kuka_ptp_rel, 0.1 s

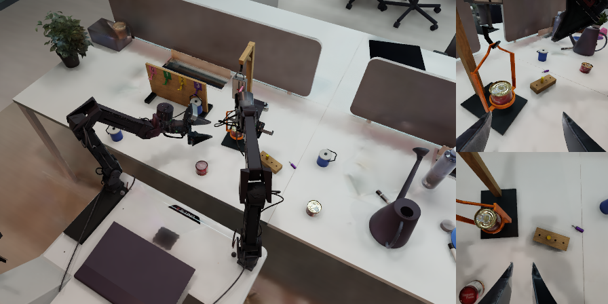R joints 34 95 94 -59 15 26, 373 -117 222, 52 5 -85, 6 -100 -1, 20. L joints -26 81 32 36 28 5, 329 53 178, 56 -80 -22, -81 -58 7, 74. Camera -399 -448 1189, 53 30 -80, 49 -87 0

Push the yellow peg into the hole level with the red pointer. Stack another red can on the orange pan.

R: PTP_REL {A1 -1.67, A2 1.89, A3 0.76, A4 -1.31, A5 -1.85, A6 -0.44}
L: PTP_REL {A1 -3.20, A2 -1.53, A3 -3.01, A4 0.79, A5 -5.77, A6 -1.09}
L: GRIP(73.8)
